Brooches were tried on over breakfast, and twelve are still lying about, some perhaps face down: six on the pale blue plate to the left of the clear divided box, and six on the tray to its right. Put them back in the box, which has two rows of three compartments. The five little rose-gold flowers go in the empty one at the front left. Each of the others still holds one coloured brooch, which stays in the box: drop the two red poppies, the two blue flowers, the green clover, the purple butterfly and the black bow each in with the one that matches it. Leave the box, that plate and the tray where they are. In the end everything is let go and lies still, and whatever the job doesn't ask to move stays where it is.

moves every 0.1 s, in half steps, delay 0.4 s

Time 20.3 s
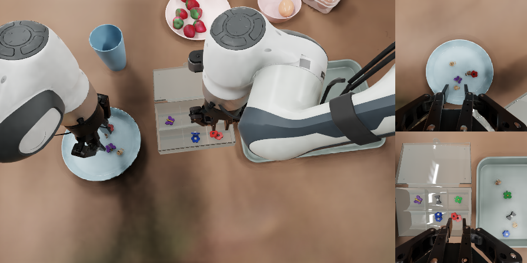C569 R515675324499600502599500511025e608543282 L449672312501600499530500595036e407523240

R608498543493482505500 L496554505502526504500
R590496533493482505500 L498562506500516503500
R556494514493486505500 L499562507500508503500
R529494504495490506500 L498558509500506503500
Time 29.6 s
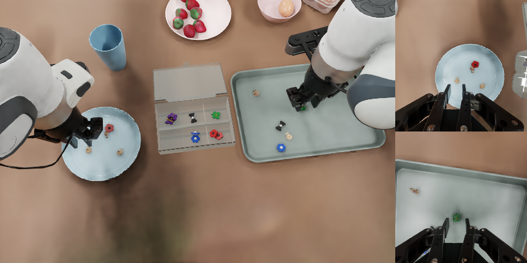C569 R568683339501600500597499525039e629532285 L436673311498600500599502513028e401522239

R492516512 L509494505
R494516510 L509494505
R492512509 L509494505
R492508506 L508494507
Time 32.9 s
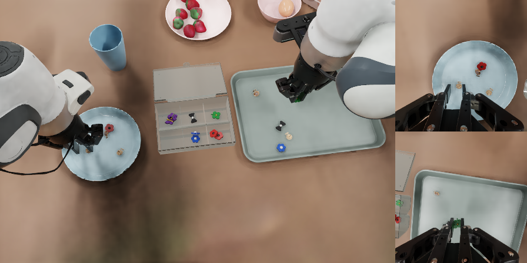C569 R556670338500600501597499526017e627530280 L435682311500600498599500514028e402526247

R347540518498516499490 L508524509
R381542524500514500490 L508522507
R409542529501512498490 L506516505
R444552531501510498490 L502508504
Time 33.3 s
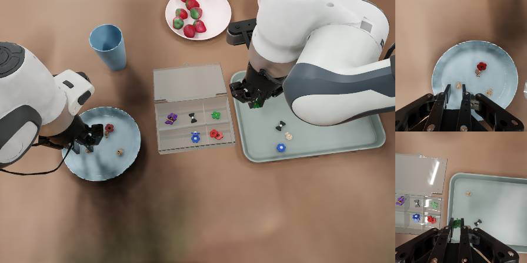C569 R531667333499600500598501520017e617536281 L435682311500600498599500514028e402526248

R468560531503508497490
R500500500500500500490 L500500500
R500500500
R500492500
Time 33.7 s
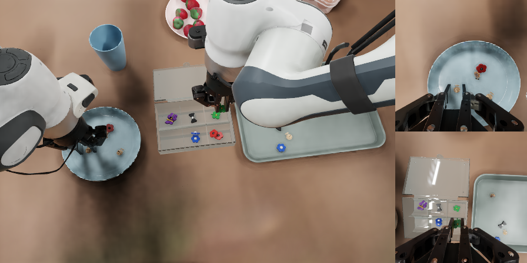C569 R514670332499600499599501516017e608544284 L436685311500600499599500514028e403527250

R503498503
R506506505
R509510505
R508510507
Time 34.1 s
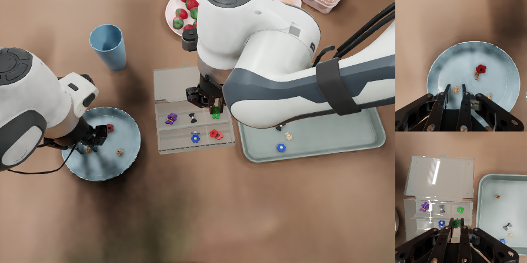C569 R511671332499600498599501516017e606547285 L436686312500600499599500514028e403528251

R506508508
R502506510
R499504507
R496504505
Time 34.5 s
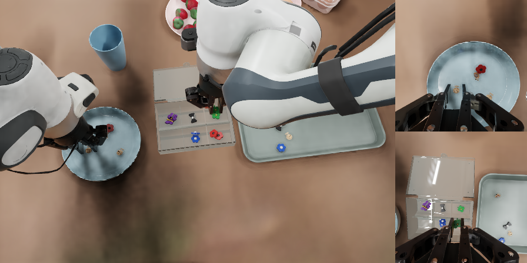C569 R511671331499600498599501516017e606547285 L436686312500600499599500514028e403528251

R494504500
R494504500
R494504500
R496504502
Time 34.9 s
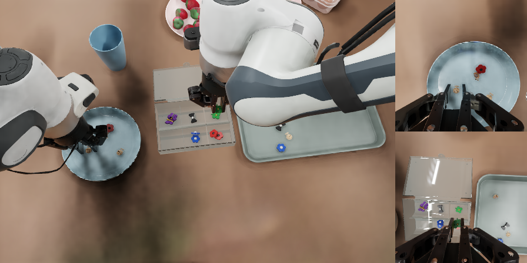C569 R513671332500600498599501516017e607546285 L436686312500600499599500514028e403528251

R496506502
R496504502
R496504502
hold
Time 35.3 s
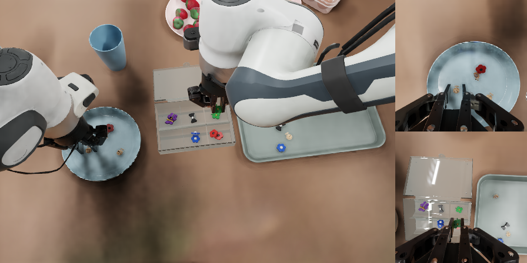C569 R512671332500600498599501516017e607547285 L436686312500600499599500514028e403528251

hold
hold
hold
R496498507
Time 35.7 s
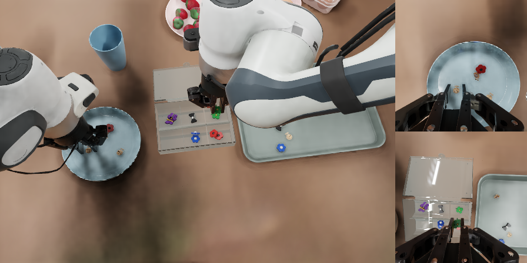C569 R512672332499600498599501516017e607547286 L436686312500600499599500514028e403528251

R494498510500502500490
R493498518501506498490
R490500523501506498490
R492512522500506497490
R493524520
R497538513501502496490
R501546508
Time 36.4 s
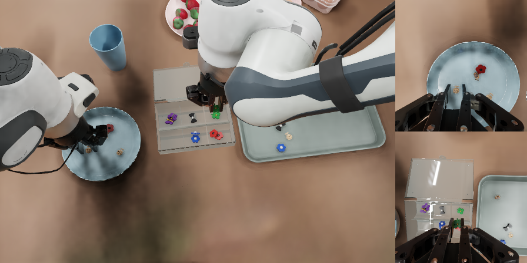C569 R511671333498600499599502514017e606547286 L436686312500600500599500514028e403528251

R500546506
R499540504
R497528503
R499518504
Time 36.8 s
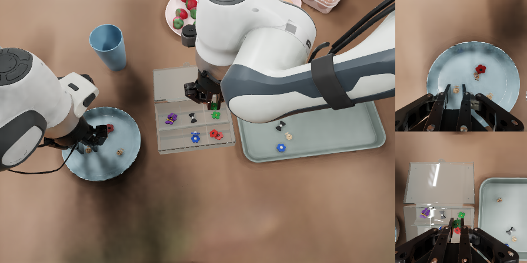C569 R510674335498600499599502512017e605550287 L436686312500600500599500514028e403528251

R499506504
R498500506
R498498506
R499498504
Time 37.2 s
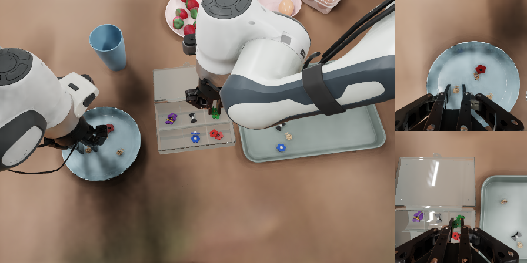C569 R511681335499600498599501512017e604553289 L436686312500600500599500514028e403528251

R499500504
hold
hold
hold
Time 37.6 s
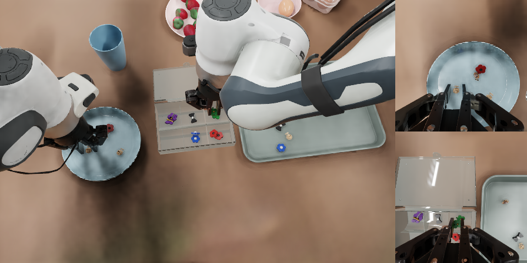C569 R511681335499600499599501512017e603554289 L436686312500600500599500514028e403528251

hold
hold
hold
hold
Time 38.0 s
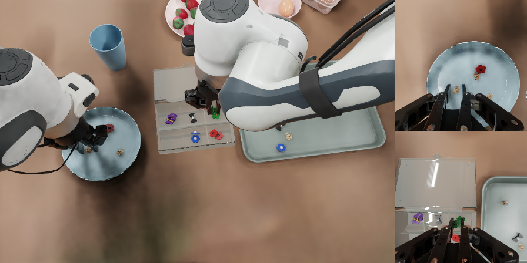C569 R510681335500600500599500512017e603554288 L436686312500600500599500514028e403528251

hold
R501500498498500499514 L498500499500500500471
R503500497498500499510 L498500499500500500471
R503490497498500499510 L498500499500500500473
R505480497 L504500498500500500486
R511462494 L503498497500500500486
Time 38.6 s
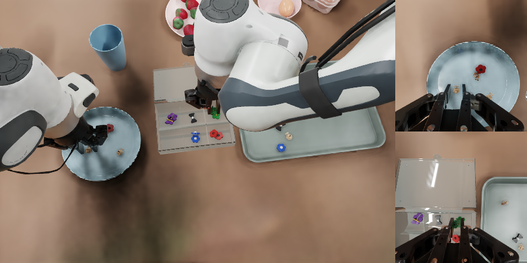C569 R510681336500600500599500512017e603554288 L436686312500600500599500514028e403528251

R519446490 L503496497500500500486
R547444480 L502476494
R574446466 L501458493
R615460449 L512436495
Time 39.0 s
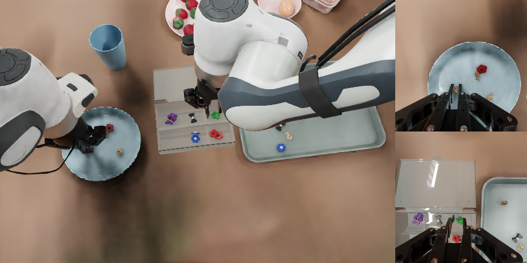C569 R510681336500600500599500512027e603553288 L436685312500600500599500515013e403528250

R647470437 L524414500
R666476427 L557414507
R680478420496496505500 L585422512
R676478419496496505500 L623442517
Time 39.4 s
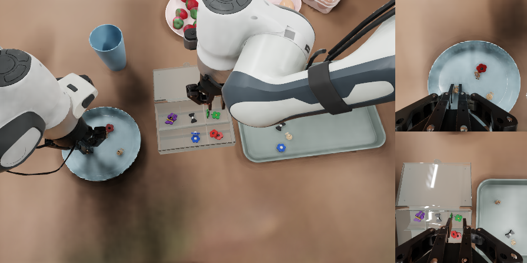C569 R514676336501600501599499512027e605549286 L436685311500600500599500514013e403527249

R669478421496494505500 L650464519497496497490
R640478430497494503500 L669478522497494497490
R613480439499496504500 L675492524494494498490
R573480455499496504500 L665502529494496498490
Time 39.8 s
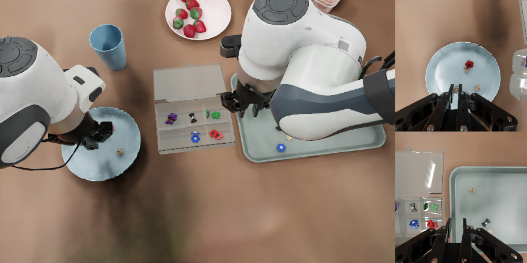C569 R533675330502600501599498511027e615538282 L443676311499600501599501513013e404524244

R544482467499496504500 L651506533494498500490
R525484477499496504500 L619510534
R516486482498496506500 L592512534
R513486482498496506500 L558522531
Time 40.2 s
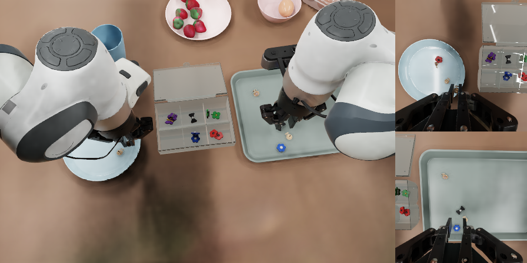C569 R552675323502600500599498512027e624529276 L466672311500600502599500515013e410526245

R513486482498496506500 L532530527
R515486486 L516534524
R512488492 L509536523
R507492495 L509526523
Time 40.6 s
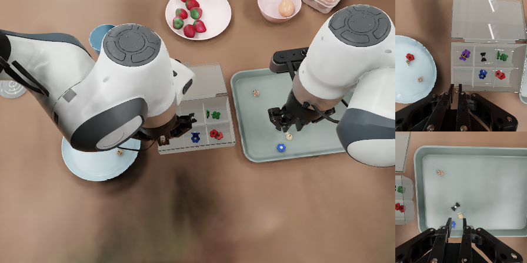C569 R555674321502600500599498513027e626527273 L483674313500600501599500515013e416531251

R501496498 L512520523
L513508525
R496504502 L513500525
R496504502 L513496525
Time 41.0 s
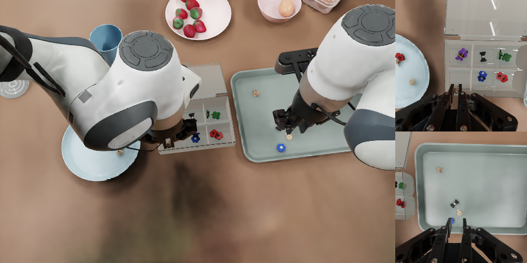C569 R556673319500600500599500514027e627526272 L485679313499600499599501515013e419534255

R496504502 L513494525
R496504502 L513494525
R496504502 L513494525
R496504502 L511496520
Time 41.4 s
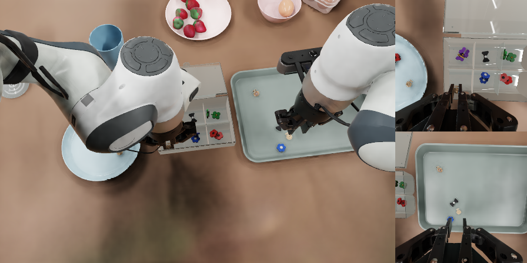C569 R557672319500600500599500514027e628525271 L484682312499600498599501515013e419536256

R496504502 L508498515
R496504502 L503502505
R496504502
R496504502
R496504502 L497498497
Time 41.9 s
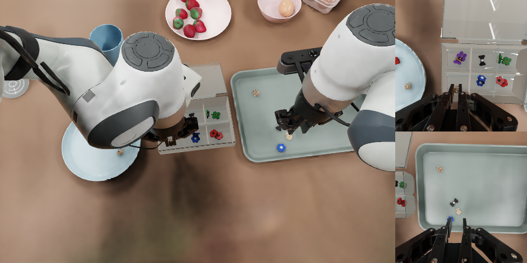C569 R557672319500600500599500514027e628525271 L486681315500600500599500515013e420536257

R496504502 L497496497
R496504502 L497496497
R497504500 L497496497
L498496499
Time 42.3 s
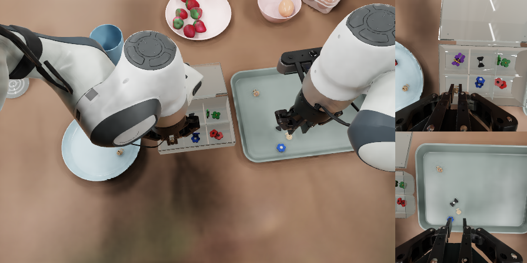C569 R557672319500600500599500514027e628525271 L486682316500600500599500515013e420537257

L498496499
L498496499
L498496499
L498496499
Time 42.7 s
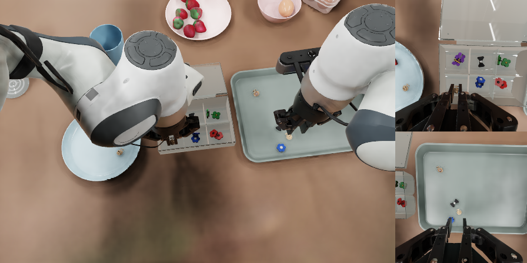C569 R556672319500600500599501514027e628525272 L486682316500600500599500515013e420537257

R499506504501496498500 L498496499501498498515
R499516507501490498500 L497496497501498498515
R498532511501482498500 L495486496501500498515
R500546516501476498500 L495476496501500498507
R503556515501480498500 L488460492
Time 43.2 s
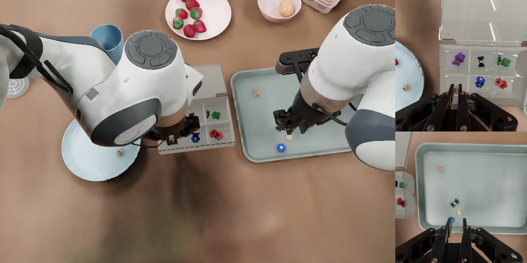C569 R556673319499600500599501514027e628526272 L486682316500600500599500516013e420537257

R506560518503484497500 L481446489500504500500
R507554517503490497500 L453448481498510499500
R507546514504492498500 L430452474497518497500
R506534511504494498500 L398468465495526496500
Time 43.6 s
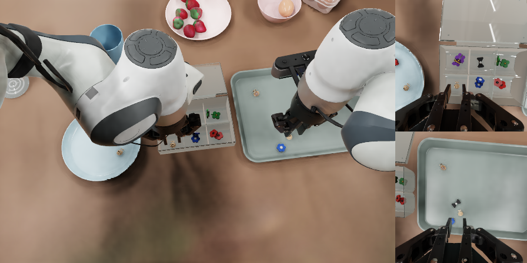C569 R555676319499600499598501521027e626527274 L486681316500600500599500516028e420536257

R506524508505494497500 L375482458494530498500
R506514508505496497500 L370490454494532495500
R505508507505496497500 L375492452497532492500
R503506508505496497500 L400490456498526490500
